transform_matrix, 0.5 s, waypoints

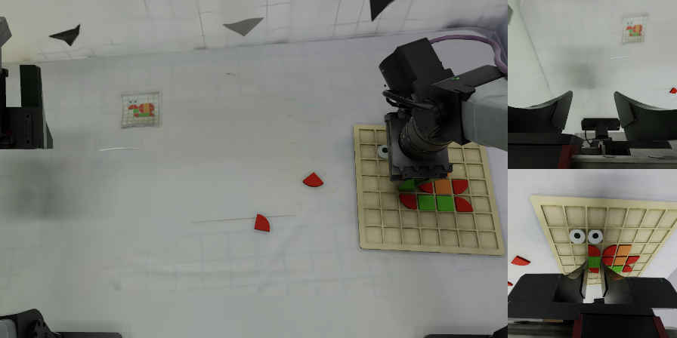R 268 -216 23, 20 -10 -97, -1 -100 10, 24. L 275 349 148, 42 -1 -91, -1 -100 0, 87. Camera 6 11 682, 39 2 -92, 1 -100 -2
right matrix: 0.979 -0.007 0.203 0.268 0.013 -0.995 -0.099 -0.216 0.202 0.099 -0.974 0.023; gripper: 0.024
left matrix: 0.909 -0.010 0.417 0.275 -0.008 -1.000 -0.007 0.349 0.417 0.003 -0.909 0.148; gripper: 0.087

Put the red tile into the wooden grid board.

right matrix: 0.976 -0.010 0.220 0.270 0.010 -0.996 -0.089 -0.216 0.219 0.089 -0.972 0.029; gripper: 0.039
